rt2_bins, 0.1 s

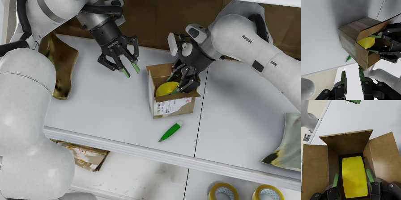R 397 19 518, -20 54 -82, 94 35 0, 55. L 368 144 594, -20 -55 -81, 31 -82 48, 30. Camera -235 -14 1143, 67 11 -74, 16 -99 0

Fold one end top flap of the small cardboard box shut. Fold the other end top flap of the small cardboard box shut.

0 129 127 136 128 128 128 75 128 128 128 128 128 128 172
